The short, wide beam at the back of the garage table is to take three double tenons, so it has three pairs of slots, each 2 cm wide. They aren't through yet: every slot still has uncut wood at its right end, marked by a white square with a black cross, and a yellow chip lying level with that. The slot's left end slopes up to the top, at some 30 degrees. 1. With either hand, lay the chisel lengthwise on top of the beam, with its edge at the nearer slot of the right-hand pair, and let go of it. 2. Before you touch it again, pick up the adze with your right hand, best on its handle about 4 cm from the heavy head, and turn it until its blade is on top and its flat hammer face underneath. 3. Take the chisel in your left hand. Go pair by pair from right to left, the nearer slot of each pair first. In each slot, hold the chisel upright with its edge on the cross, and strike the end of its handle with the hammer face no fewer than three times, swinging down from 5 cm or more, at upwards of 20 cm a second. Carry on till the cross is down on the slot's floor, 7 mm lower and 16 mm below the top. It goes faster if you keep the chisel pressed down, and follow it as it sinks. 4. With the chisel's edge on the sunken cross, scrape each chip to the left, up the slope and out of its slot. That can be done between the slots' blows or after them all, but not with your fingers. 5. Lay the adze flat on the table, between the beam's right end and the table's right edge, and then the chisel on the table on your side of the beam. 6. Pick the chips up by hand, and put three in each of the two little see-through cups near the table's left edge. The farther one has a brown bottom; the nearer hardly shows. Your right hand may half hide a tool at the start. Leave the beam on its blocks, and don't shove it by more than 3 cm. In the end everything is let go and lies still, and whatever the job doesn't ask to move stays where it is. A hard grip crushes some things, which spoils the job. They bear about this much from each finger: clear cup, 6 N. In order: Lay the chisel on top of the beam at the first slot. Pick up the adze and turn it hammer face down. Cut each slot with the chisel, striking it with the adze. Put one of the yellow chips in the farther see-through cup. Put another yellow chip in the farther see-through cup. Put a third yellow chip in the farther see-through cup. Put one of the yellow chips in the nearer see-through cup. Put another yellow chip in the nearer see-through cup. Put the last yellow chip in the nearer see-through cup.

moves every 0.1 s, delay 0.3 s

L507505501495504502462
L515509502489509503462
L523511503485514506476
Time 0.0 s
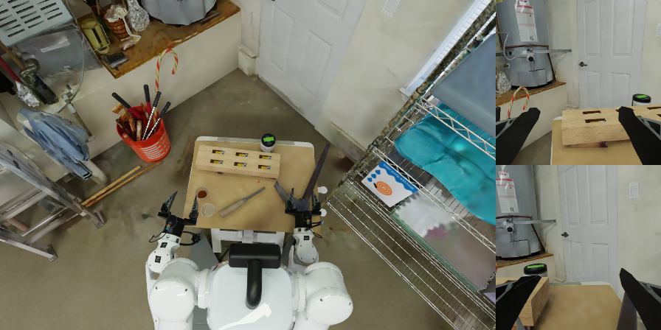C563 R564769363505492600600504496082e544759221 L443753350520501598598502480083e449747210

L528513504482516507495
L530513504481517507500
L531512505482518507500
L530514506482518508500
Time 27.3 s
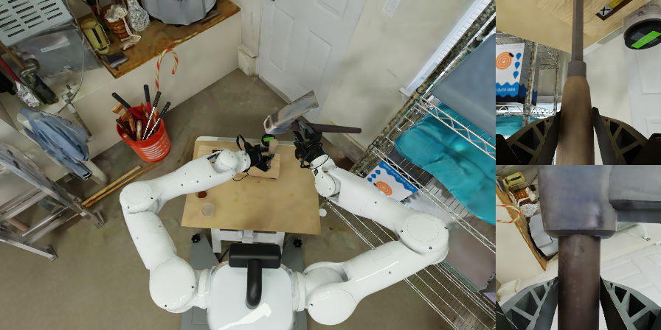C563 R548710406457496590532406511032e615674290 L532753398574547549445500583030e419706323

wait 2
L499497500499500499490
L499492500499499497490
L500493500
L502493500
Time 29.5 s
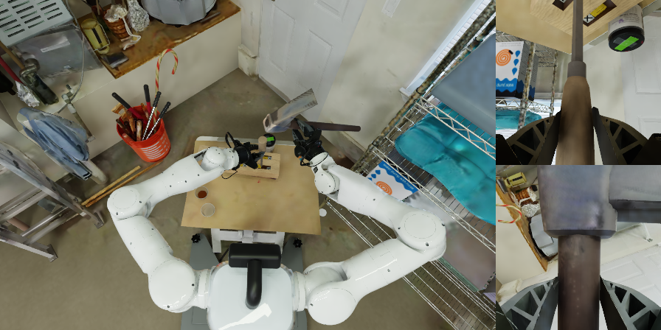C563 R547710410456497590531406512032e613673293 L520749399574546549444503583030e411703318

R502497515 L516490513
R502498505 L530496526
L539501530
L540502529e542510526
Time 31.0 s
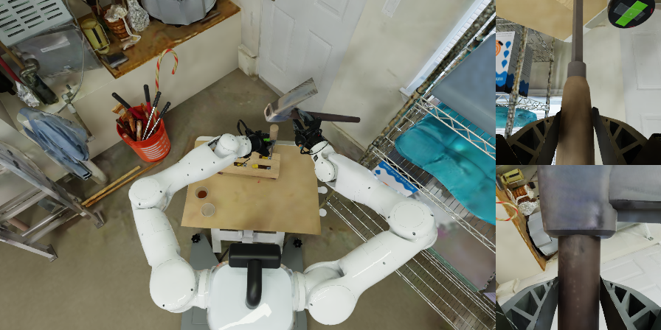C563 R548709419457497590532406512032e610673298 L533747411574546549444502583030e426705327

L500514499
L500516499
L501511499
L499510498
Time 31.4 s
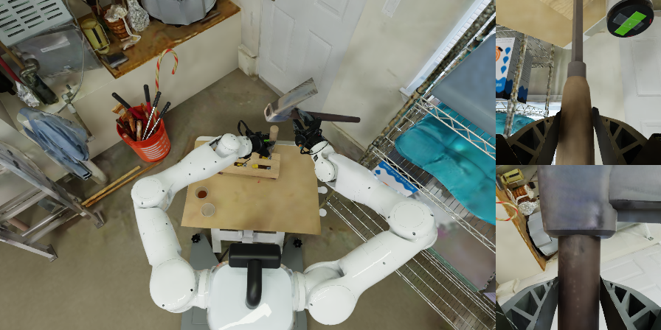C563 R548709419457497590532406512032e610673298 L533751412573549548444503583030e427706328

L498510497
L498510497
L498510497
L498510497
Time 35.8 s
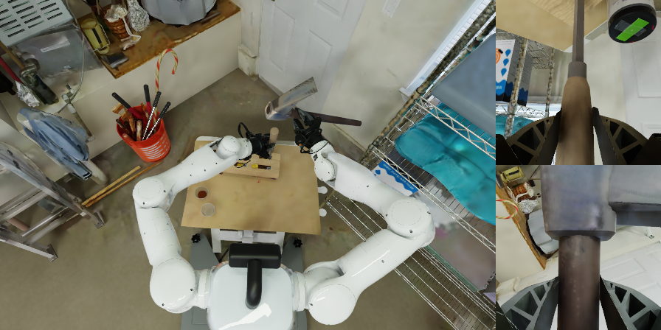C563 R549711420457497590532406512032e609673300 L533753412573549548444503583030e427707328

L503494500
L502494500
L502494500
L497495501
L493497501
L488498502
L486498502
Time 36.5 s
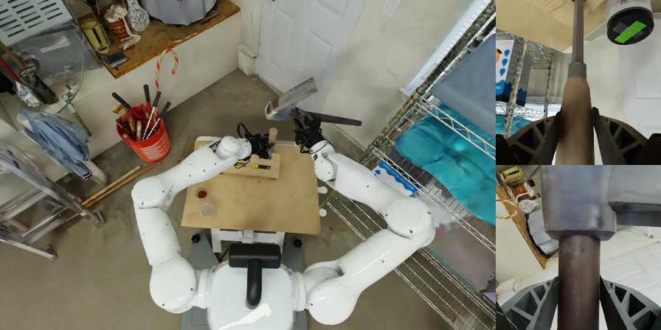C563 R549711420457497590531406512032e609673300 L532753411573549548443504582030e426707327

L485494502
L486489502
R493499497 L487488502
R487499494 L487487503
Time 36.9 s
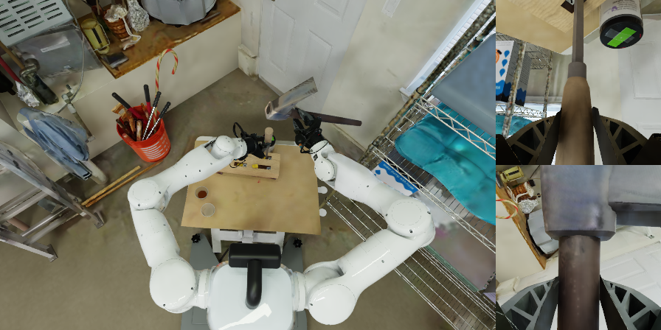C563 R549711420457497590531406512032e609673300 L527753412573549548443504582030e423706326

R477497490 L486489503
R472495489 L485490503
R470494488 L492488502
R470495488 L500484501
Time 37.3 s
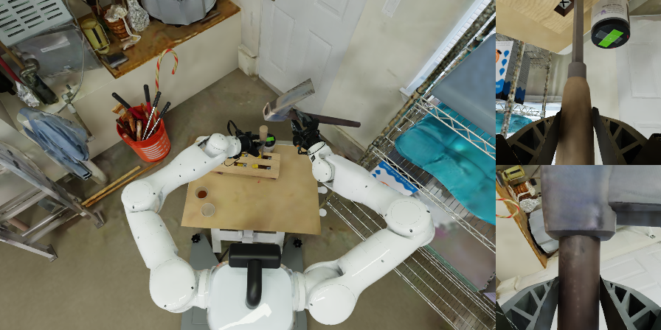C563 R545711419458498591531406512032e608672301 L521750412573549548443504582030e420704324

R471496488 L494482492
R471497487 L483483485
R471498487 L473490479
R471498487 L472495474
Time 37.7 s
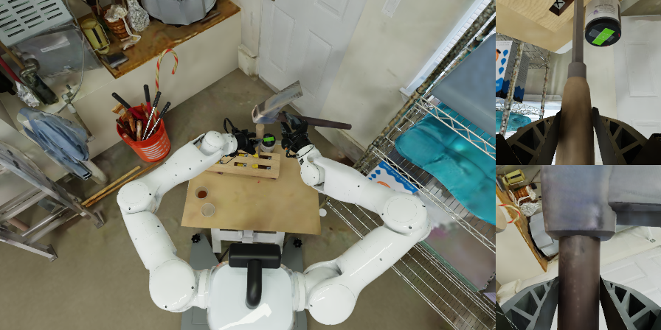C563 R535710415458497591531406511032e606671303 L519747412573549548443504582030e417703322

R471497487 L472503479
R471497487 L472510487e481508479
R482498492 L483507494e490507488
R493499496 L495501499
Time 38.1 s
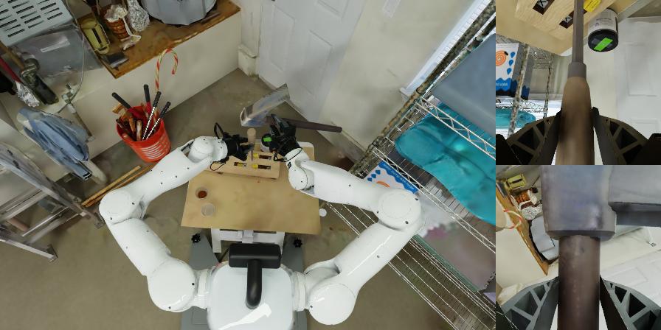C563 R524709411458497591531406511032e602669306 L509745403573548548443504582030e408702315

L502496500
L502496500
L502497500
L502497500
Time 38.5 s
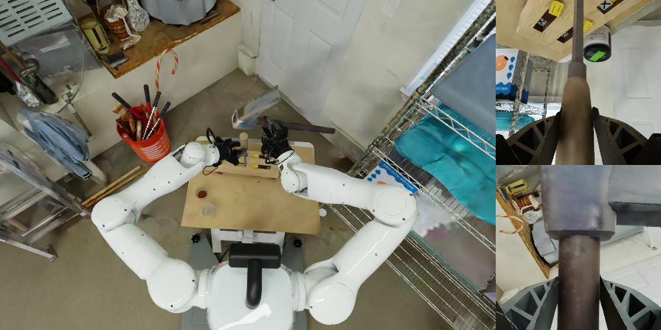C563 R518709409457497590531406512032e599669308 L503748401573549548443504582030e403703310

L501497500
L501498500
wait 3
L500503500499500501490
L500507500499500503490
L499511500
L499513501
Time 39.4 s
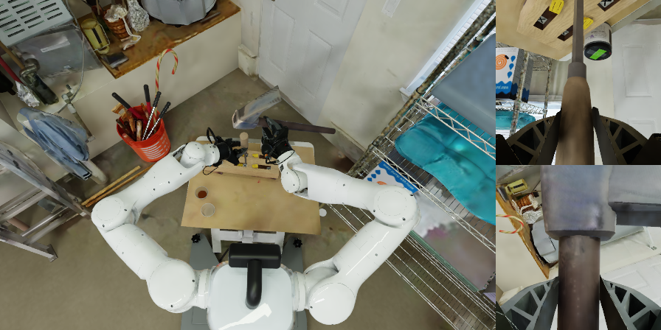C563 R518709409457497590531406512032e600669308 L503747401573548548443504582030e403703310

L498516501
L499518500
L499513500
L498509499
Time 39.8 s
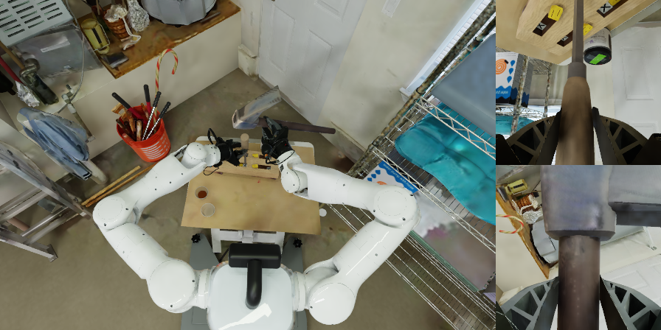C563 R518709409457497590531406512032e600669308 L503750401572550548443502582030e404704311

L497509498
L497509498
L497509498
L497509498
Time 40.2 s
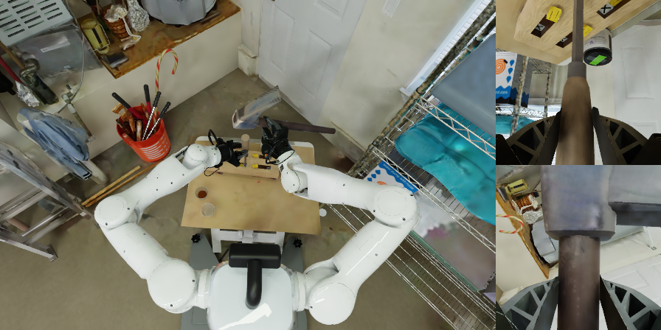C563 R518709409457497590531406512032e599669308 L504752402573549549443502582030e404705311

L497509498
L497509498
L497509498
L497509498
L497509498
L497509498
L497509498
R501533503503499486490 L497509498
R502565505506499471490 L497509498
R504525503498501494490 L497509498
R506457502492501523490 L497509498
R502479503501501505490 L497507499
R497539500509499477490 L497507499
R499530497497499493490 L498507499
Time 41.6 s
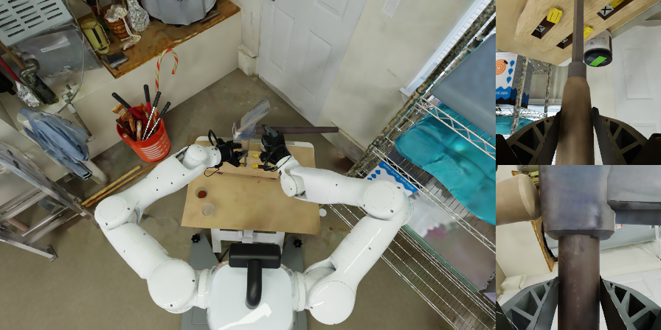C563 R519720409457502590521403513032e596670312 L504752401573549548443502582030e404705311

R506467500490501522490 L498507499
R503477504502501506490 L497505500
R495539500509498477490 L497505500
R499531497496500493490 L497505500
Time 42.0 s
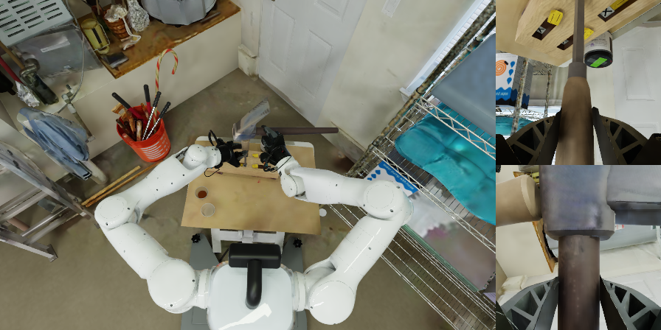C563 R520717410458501591526405514032e596671312 L504753401572549548444502583030e404705311

R506467500490501522490 L497505500
R502477504502501506490 L498503501
R496539500508499477490 L498503501
R499531497496499493490 L498502500
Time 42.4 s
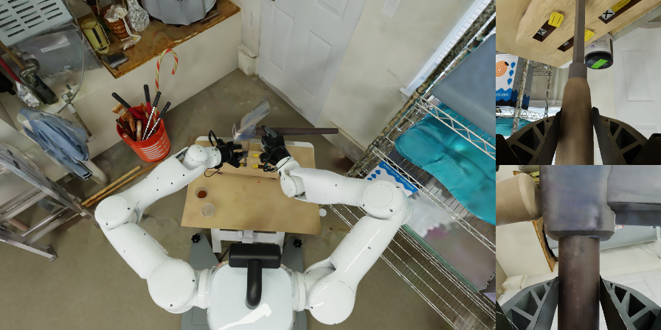C563 R519721409457503590520403513032e596671312 L504753401572550548444503583030e404705311

R506466500490500522490 L498502500
R503445504498501520490
R496473500502500506490
R498505498
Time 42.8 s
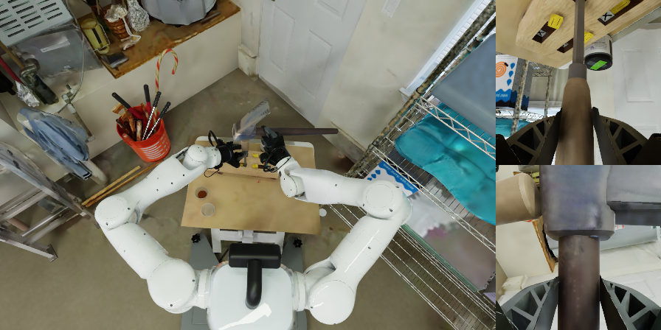C563 R519721409457503590521403513032e596671312 L503754401572550548443503582030e404705311

R501506500
R501503500
R501503500
R501502500
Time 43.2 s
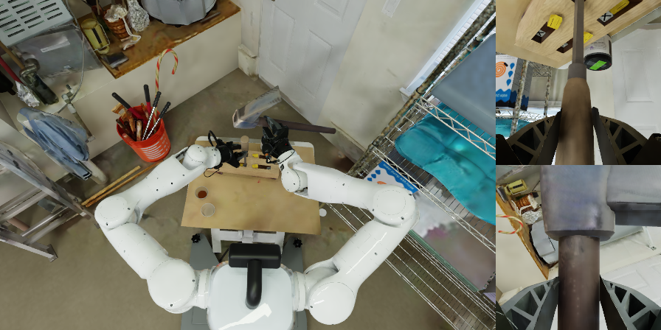C563 R519710410457496590532406511032e600670308 L503754401572550548443503582030e404705311

hold
hold
hold
hold
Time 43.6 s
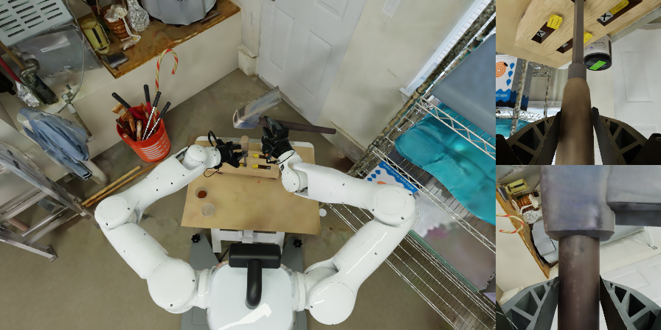C563 R519710410457497590532406512032e600670308 L503754401572550548443503582030e404705311

L500496499
L500493499
L502493499
L503493500
L504493500
L504493500
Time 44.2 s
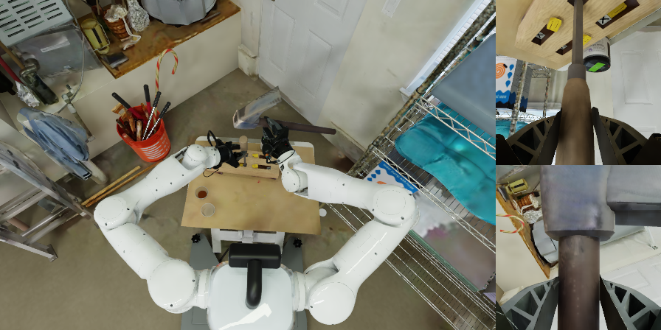C563 R519710410457497590532406512032e600670308 L502754401571551548443503582030e404705311

L504493500
L504493500
L498495501
L493497501
L487499503
L485500502
L484495502
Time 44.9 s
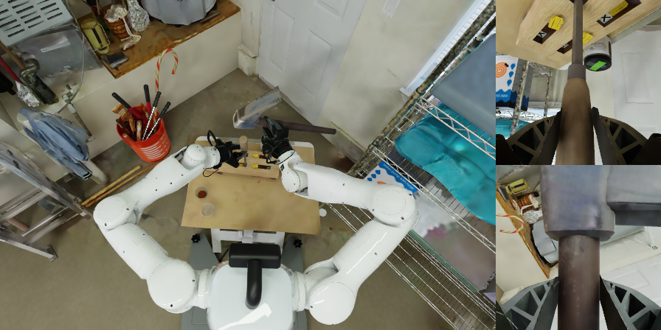C563 R519710410457497590532406512032e600670308 L502753401572551548443503582030e404704310

L485491503
R500499506 L486489503
R500498512 L486489503
R501497519 L485491503
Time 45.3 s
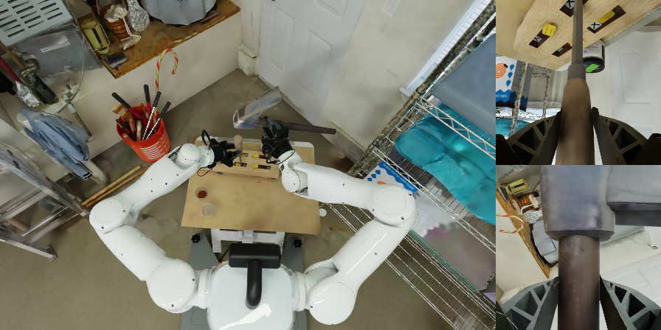C563 R519710410457497590532406512032e600670308 L496753401572551548443503582030e402704308

R500497522 L484493503
R500496523 L490490502
R500495524 L498486502
R499496515 L517489513
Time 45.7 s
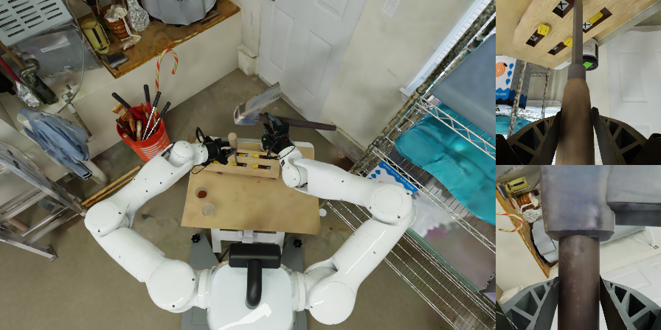C563 R520710415457498590531406512032e598670310 L491749402572551548443503582030e400702306

R499498505 L532496525
R498499500 L541501529
R498500500 L541501529
R498499500 L525500516e521508519
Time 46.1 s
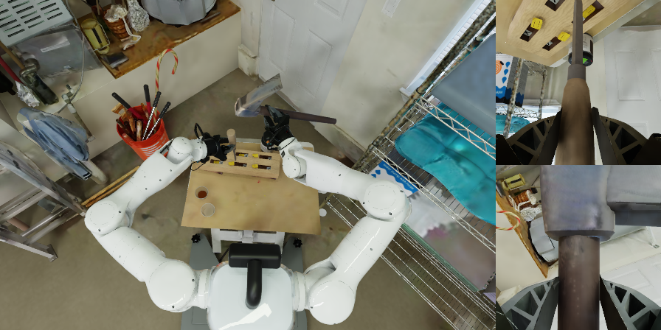C563 R520709422458497591531406512032e595671312 L494747407571551549442503582030e403702310

R498499500 L510499505e508507506
hold
hold
L502498499
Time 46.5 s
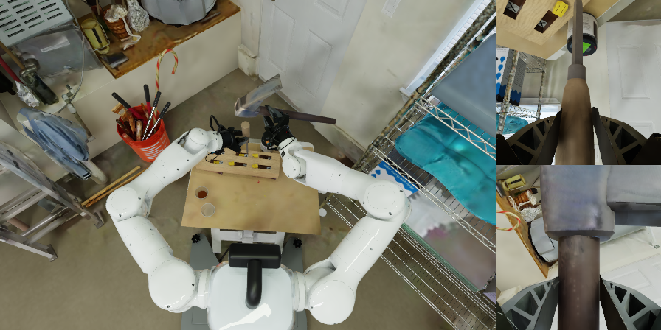C563 R520709422457497590531406512032e595671312 L504747414571551548443503582030e412704318

L502499499
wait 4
L501500500497500503490
L500502500495500505490
L501501502498500503490
L500505501
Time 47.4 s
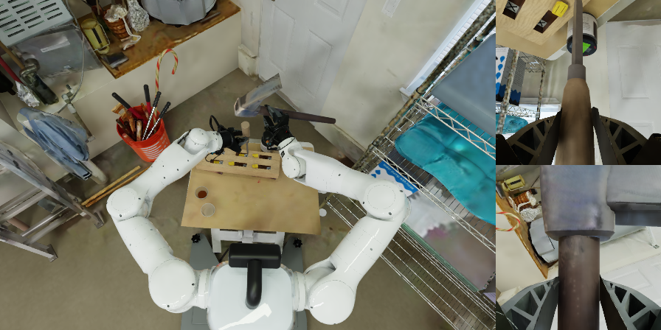C563 R520709422457497590532406512032e595671312 L504748414571552548443503582030e412704318

L499510500
L498514501
L498516501
L499517500
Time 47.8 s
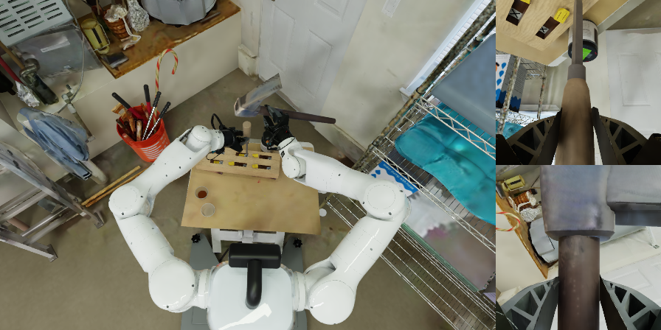C563 R520709422457497590532406512032e595671312 L505749414569555546443503582030e414703320

L499511500
L498509499
L497509498
L497509498
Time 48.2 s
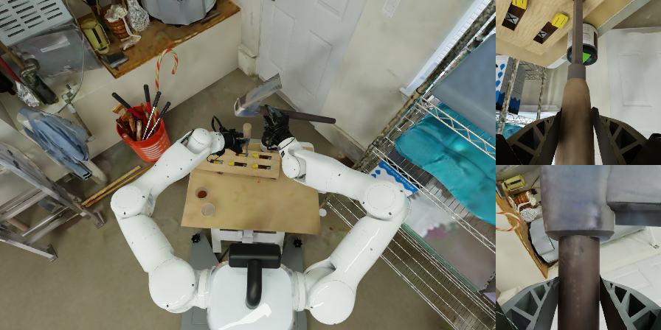C563 R520709422457497590532406512032e595671312 L505752415570554547443503582030e414705320

L497509498
L496509498
L497509498
L497509499
L497509498
L497509498
L497509498
L497509498
L497509498
R502533503503500486490 L497509498
R504566506507500471490 L497509498
R506525503499500493490 L497509498
R507459501492500523490 L497509498
R504478502502501505490 L497507499
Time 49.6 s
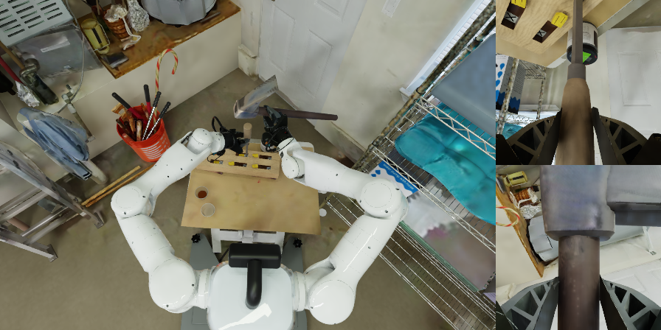C563 R519715423456498590519402507032e594671313 L505752415570554547443503582030e414705320

R497538500509499476490 L497507499
R498531497497499493490 L497507499
R506468499491501522490 L497507499
R500500500500500500490 L497504499
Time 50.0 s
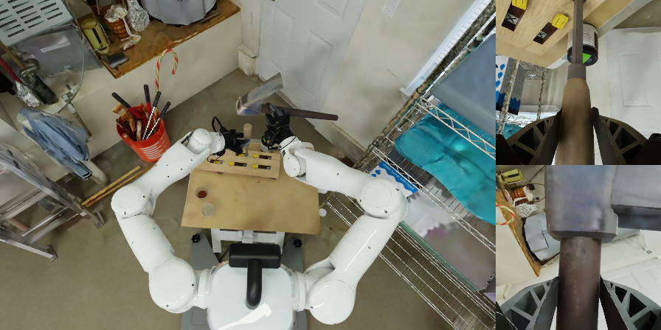C563 R520713424457496590519402505033e594671314 L505752415570554546443503582030e414705320

R500500500500500500490 L498504499
R498533494488499504466 L498504499
R505505499497501504468 L498504499
R501498502502501501468 L498504499
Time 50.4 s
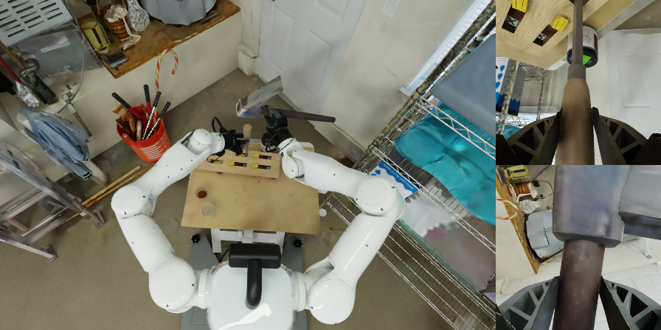C563 R519717424456499590519402508034e593672315 L505753415570555546443503582030e414705320

R500504500500500500468 L498504499
R500504500 L498504499
L498504499
L499504499
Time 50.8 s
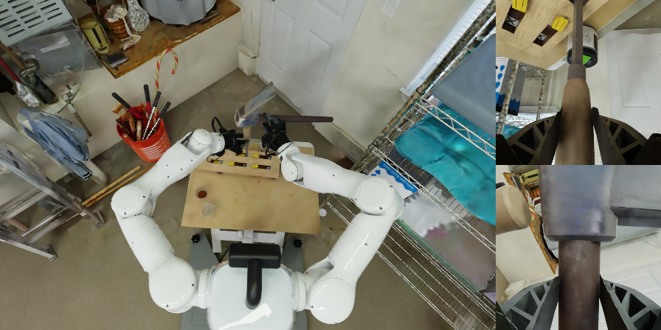C563 R520723423456504590523404515033e593674316 L505753415570555546443503582030e414705320

L499504499
R502474500503501505490 L499504499
R504448501505501510490 L499504499
R502486501508500494490 L499504499
R499542500509500474490 L499504499
R500527498497500493490 L499504499
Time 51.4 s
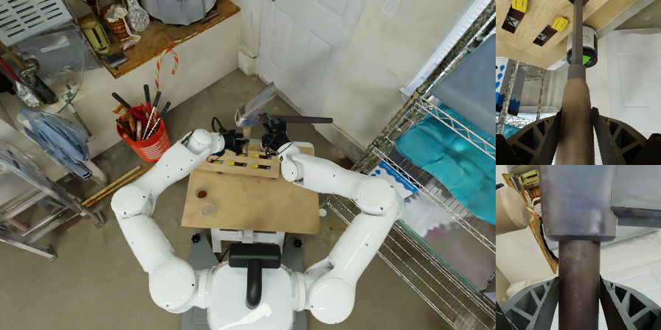C563 R521716423457500590529405514033e593674316 L505753415570555546443503582030e414705320

R504464498491500523490 L499504499
R503477503502501506490
R496536500509499477490
R498529497497499493490
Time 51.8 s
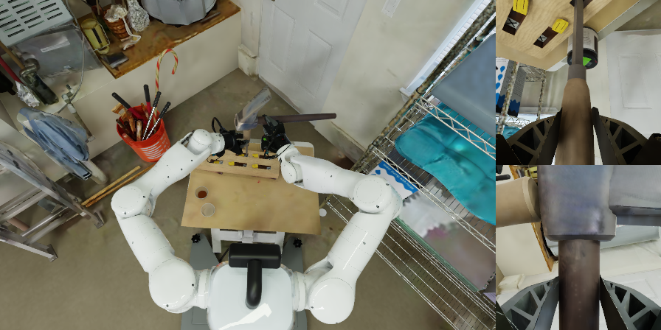C563 R520721422457503590520403512032e591674317 L505754414569555546443503582030e414705320

R505467498491500522490
R504444503499501520490
R497472500502499506490
R497505497
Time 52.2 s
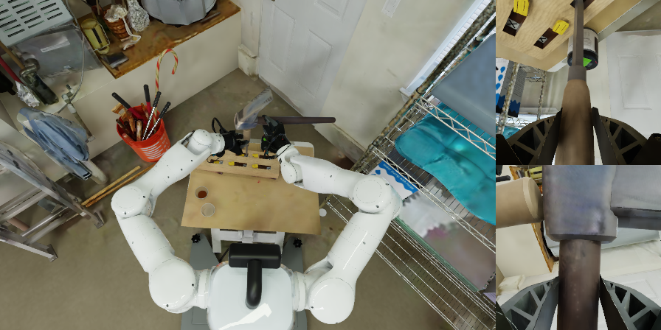C563 R520721422457502590520403512033e592674316 L505754414569555546443503582030e414705320

R501506499
R501502500
R501502500
hold
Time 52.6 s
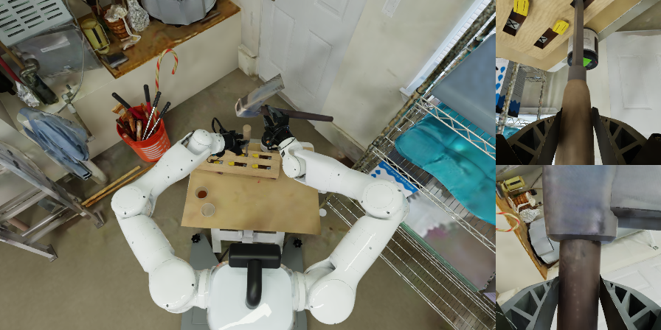C563 R520710423457496590531406511033e595672313 L505754414569555546443503582030e414705320

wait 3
L499496501
L499493500
L499493500
L501493501
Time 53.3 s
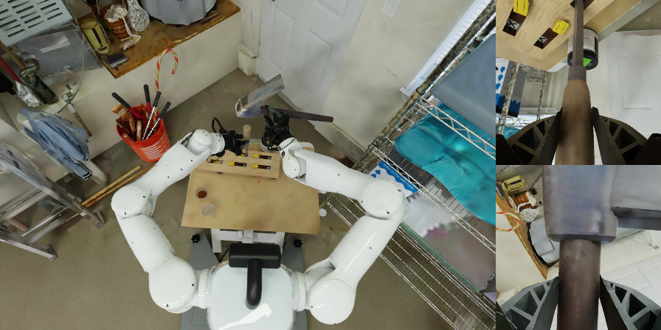C563 R520710423457496590531406511033e595672313 L505754414569556546443503582030e414705320

L502493501
L502493501
L502493501
L502493502
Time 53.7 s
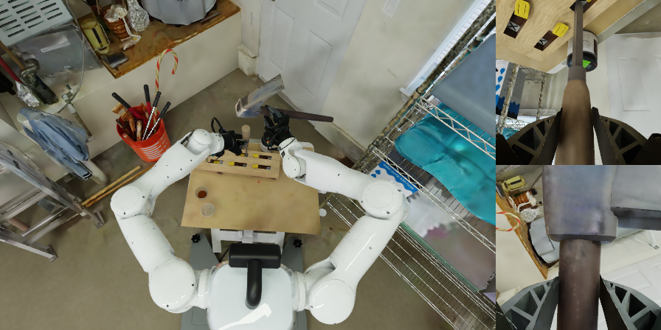C563 R520710423457497590531406511033e595672313 L504754414569557546443503582030e414705320

L497495502
L492497502
L486498503
L484498503
L485494503
L486490502
R494499497 L486488503
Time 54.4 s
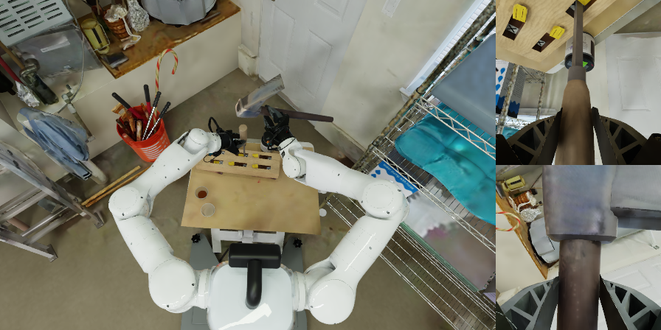C563 R520710423457497590531406511033e595672313 L500754415569556546443504582030e412704319

R487499495 L485489503
R477496491 L483491503
R471494489 L481494503
R469496488 L490491502
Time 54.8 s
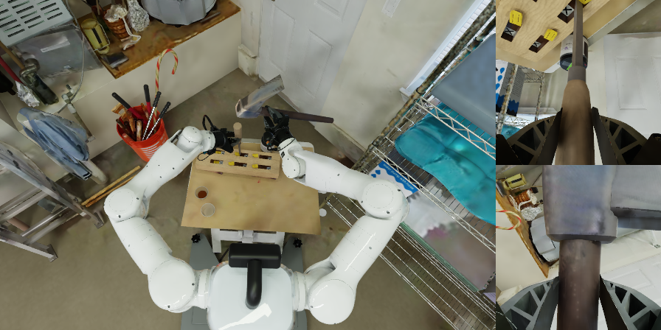C563 R519712422458498591531406512033e594672314 L494751415569556546443504582030e410703317

R470497488 L501486501
R470496488 L496483493
R470495488 L484483486
R470496488 L473491478
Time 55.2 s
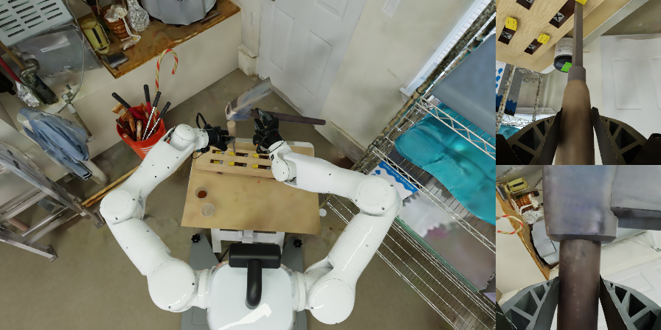C563 R508711418457498590531406512033e590671316 L490748416568557546442503582030e407702314

R471496488 L471497473
R471496488 L471505479
R470496488 L472511486
R481496493 L484508493e493507489
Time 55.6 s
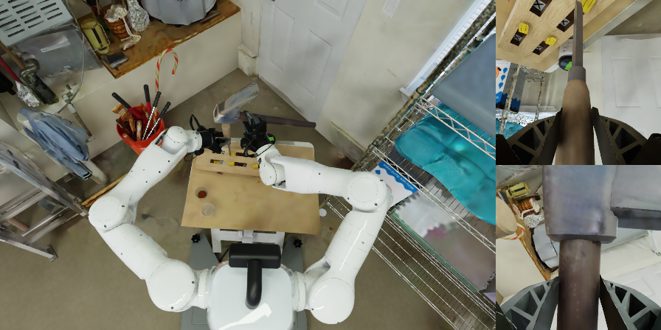C563 R499710415457497590531406512033e585671319 L483745409569556546443503582030e402700309

R492497497 L495503498e498506496
R500498501 L502498500
R500498501
R500497501 L501498500
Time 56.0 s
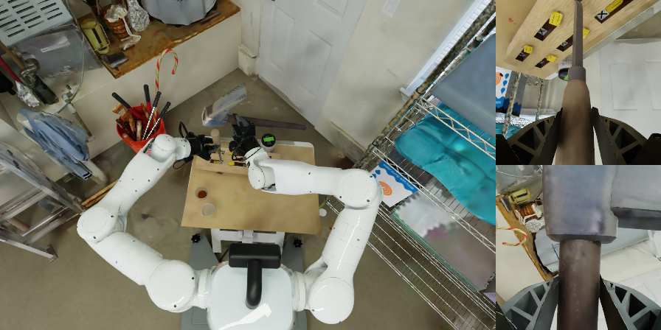C563 R490710412457498590531406512033e580672321 L474748404569556546442503582030e397701302

R500497500 L501498500
R500498500
hold
hold
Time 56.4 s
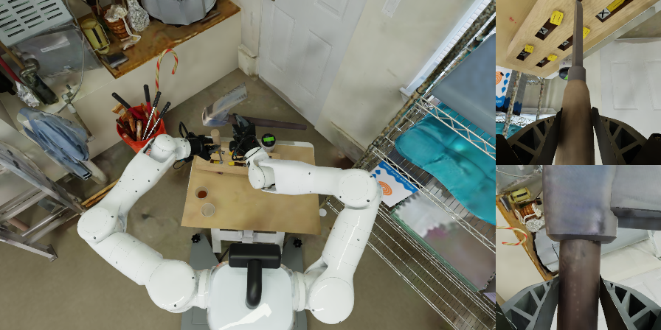C563 R490710412457497590531406512033e580672321 L474748404569556546443503582030e397702302

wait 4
L500504500499500501490
L500508500498501503490
L500511500
L499512501
L499515500
L499517500
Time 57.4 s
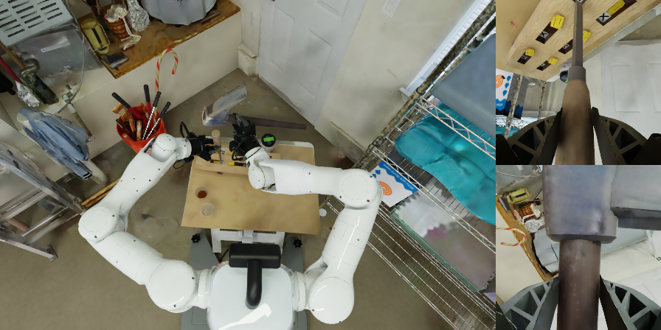C563 R490709412457497590531406512033e580672322 L474750404568558545444503582030e397702303

L499511500
L498509499
L497509499
L497509499
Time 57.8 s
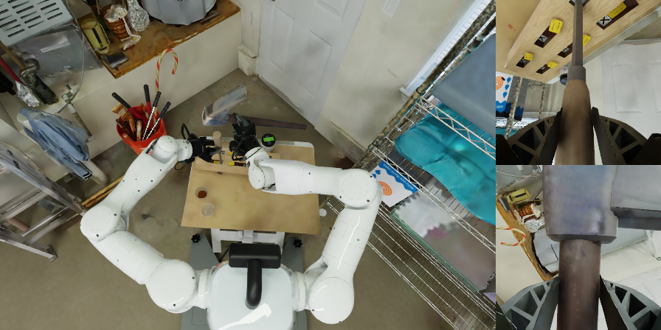C563 R490709412457497590531406511033e580672322 L475752404569557545444502583030e398703303

L497509499
L497509498
L497509498
L496509498
L497509498
L497509498
L497509498
L497509498
L497509498
R502532502503501486490 L497509498
R503564505506501471490 L497509498
R504524503498500493490 L497509498
R505459501492500522490 L497509498
R502479502501501506490 L497507499
